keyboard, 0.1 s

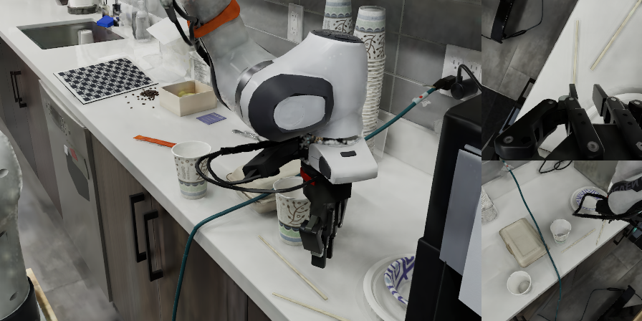R 127 506 697, 1 100 0, 50 0 86, 26. Camera 620, 0 44 90, 100 0 0

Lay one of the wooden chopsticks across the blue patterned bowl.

> d5 f13 s2
